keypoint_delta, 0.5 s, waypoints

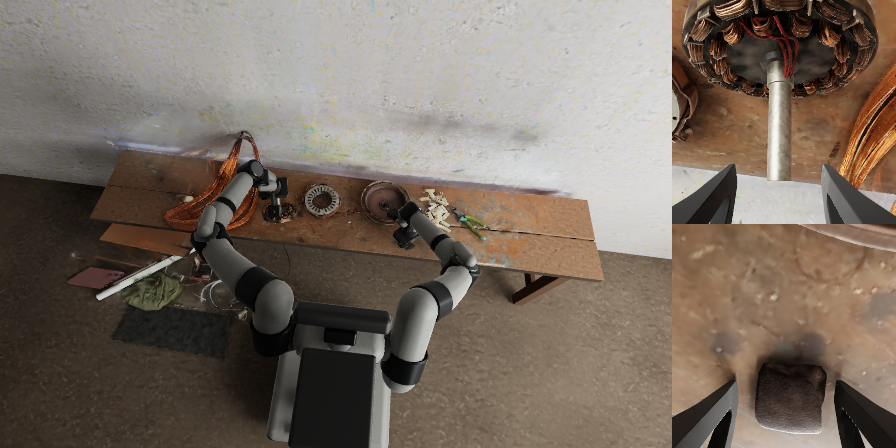R 296 1268 582, 3 100 -4, 81 0 58, 52. L -202 1140 711, -2 97 25, -99 0 -10, 45. Camera 1281, 2 89 46, 100 -2 0

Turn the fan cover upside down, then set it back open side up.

R500500501544500530460500470 L559492494520509489526493502
